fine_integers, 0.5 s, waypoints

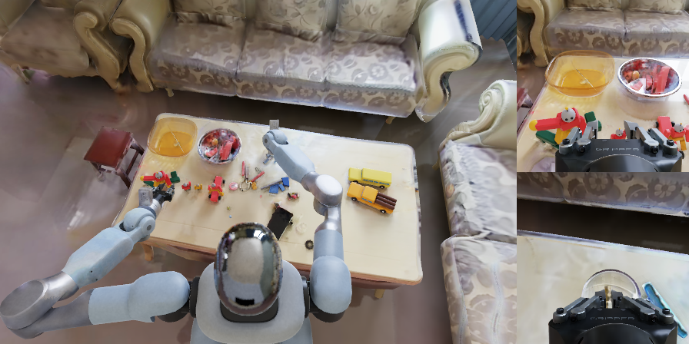R 811 -91 69, 59 1 -81, 1 -100 -1, 9. L 472 347 218, 79 -7 -61, -9 -100 0, 38. Camera -114 -12 1373, 49 -1 -87, 0 -100 1
81095,-9067,6874,-29791,-49,-9695,863,47151,34747,21847,27857,-1285,13651,3778

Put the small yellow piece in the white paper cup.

81866,-9489,5387,-29850,-64,-9742,2369,47145,34726,21854,27866,-1287,13632,3854
